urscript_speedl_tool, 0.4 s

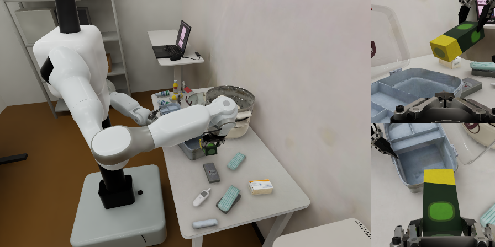R 113 639 681, -4 91 41, 98 -3 18, 56. L -8 725 820, 86 21 -47, -48 0 -87, 0. Camera 822, 0 59 80, 100 0 0

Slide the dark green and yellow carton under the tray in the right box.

speedl(in_tool([0.098, -0.003, 0.013, 0.14, -0.46, -0.36]), a=5) # right
rq_move(135) # right
speedl(in_tool([-0.005, 0.002, -0.001, 0.01, -0.02, -0.01]), a=5) # left
rq_move(254) # left
